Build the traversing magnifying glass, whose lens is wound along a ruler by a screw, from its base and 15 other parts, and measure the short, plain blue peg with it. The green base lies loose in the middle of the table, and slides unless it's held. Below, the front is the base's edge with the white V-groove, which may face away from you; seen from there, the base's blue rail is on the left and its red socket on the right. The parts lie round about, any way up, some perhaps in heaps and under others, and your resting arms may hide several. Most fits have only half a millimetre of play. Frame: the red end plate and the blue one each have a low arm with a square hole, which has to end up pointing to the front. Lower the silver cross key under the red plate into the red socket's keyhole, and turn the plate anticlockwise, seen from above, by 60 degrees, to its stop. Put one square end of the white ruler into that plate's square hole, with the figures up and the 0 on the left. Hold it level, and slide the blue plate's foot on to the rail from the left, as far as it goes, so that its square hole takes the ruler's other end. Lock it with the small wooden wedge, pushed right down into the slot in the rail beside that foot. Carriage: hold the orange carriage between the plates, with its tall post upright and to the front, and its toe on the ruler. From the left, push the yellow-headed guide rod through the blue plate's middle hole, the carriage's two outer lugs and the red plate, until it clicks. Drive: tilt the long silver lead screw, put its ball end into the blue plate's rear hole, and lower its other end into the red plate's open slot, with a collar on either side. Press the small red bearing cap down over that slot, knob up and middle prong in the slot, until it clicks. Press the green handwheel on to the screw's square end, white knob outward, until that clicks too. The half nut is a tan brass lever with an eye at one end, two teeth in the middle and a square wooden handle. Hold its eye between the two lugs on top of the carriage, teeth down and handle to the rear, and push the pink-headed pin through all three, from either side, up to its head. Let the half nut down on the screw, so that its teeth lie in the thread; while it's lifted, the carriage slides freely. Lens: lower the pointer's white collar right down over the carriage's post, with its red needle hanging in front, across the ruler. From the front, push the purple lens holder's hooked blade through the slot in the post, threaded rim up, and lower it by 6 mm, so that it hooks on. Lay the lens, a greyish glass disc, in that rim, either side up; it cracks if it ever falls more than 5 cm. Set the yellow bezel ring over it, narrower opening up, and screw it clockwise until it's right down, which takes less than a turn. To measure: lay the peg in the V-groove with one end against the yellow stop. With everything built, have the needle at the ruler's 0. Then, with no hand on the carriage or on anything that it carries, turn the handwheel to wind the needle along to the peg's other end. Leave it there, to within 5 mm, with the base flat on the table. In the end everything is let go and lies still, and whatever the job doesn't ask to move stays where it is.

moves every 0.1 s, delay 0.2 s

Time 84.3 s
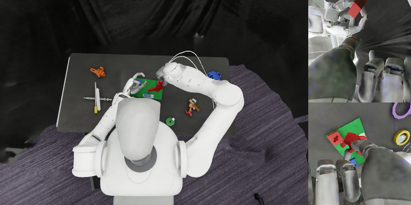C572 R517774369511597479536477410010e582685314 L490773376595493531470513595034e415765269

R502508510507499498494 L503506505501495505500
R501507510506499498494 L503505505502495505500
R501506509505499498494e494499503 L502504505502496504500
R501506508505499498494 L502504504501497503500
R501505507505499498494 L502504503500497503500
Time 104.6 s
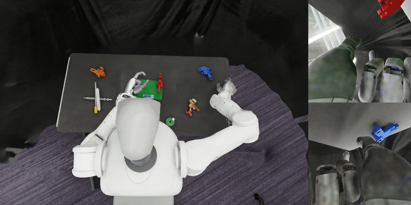C572 R621797381501584555410524464034e605707289 L492777380591504542458505590034e418766271

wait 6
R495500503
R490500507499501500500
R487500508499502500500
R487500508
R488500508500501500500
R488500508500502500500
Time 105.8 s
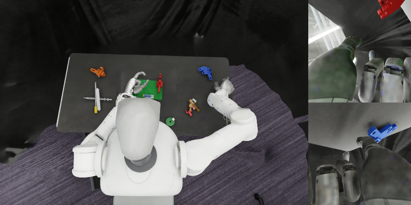C572 R617797384502584554409524465034e604707291 L492777380591504542458505590034e418766271

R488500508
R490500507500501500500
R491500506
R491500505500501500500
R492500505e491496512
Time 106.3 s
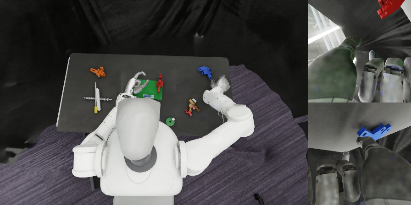C572 R611797388503584554408524468034e601707295 L492777380591504542458505590034e418766271

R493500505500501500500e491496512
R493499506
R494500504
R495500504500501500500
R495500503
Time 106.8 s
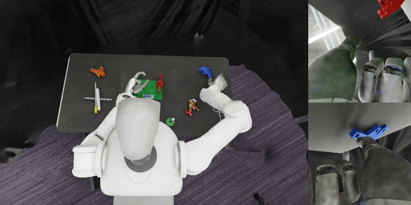C572 R608797391504584553408524469034e598706300 L492777380591504542458505590034e418766271

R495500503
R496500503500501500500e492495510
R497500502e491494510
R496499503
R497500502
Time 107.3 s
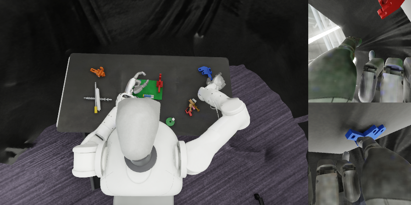C572 R606797392505585553407524471034e595706303 L492777380591504542458505590034e418766271

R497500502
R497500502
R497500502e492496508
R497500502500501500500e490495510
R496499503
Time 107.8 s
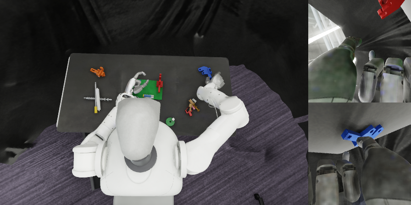C572 R604797393505585553407524471034e594705304 L492777380591504542458505590034e418766271

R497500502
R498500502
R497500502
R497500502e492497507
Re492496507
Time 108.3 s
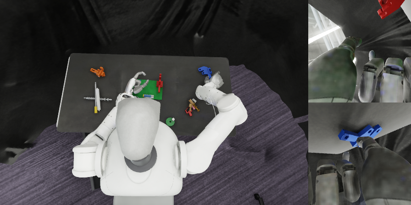C572 R603797394506584553407524471034e591704307 L492777380591504542458505590034e418766271

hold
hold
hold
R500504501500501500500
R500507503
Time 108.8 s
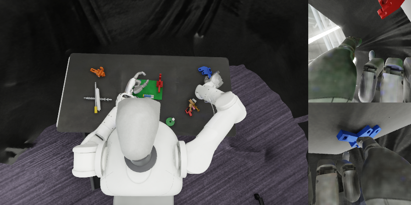C572 R602797394505585553407524471035e589703309 L492777380591504542458505590034e418766271

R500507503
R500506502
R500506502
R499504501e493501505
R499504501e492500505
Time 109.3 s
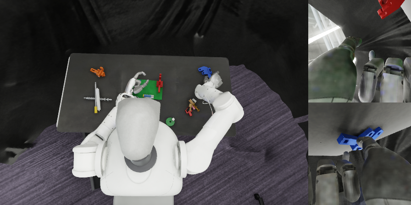C572 R603800396506584553407524472035e588706310 L492777380591504542458505590034e418766271

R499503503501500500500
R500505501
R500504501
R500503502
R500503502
